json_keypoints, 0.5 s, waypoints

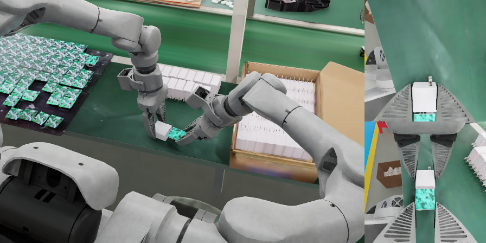R 513 48 31, 5 57 -82, 100 -9 0, 40. L 521 141 21, -1 -9 -100, 100 -9 0, 53. Camera -192 -234 949, 62 25 -75, 38 -93 0
{"right": {"points": [507.0, -21.1, 129.4, 482.9, 50.5, 31.4, 542.7, 45.1, 31.2]}, "left": {"points": [522.2, 152.5, 140.7, 557.1, 137.9, 21.2, 484.8, 144.4, 21.3]}}

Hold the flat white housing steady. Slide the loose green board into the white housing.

{"right": {"points": [506.7, -15.1, 127.2, 485.7, 57.0, 29.5, 541.3, 52.0, 29.8]}, "left": {"points": [522.3, 152.6, 140.7, 554.5, 138.1, 21.2, 487.5, 144.1, 21.3]}}
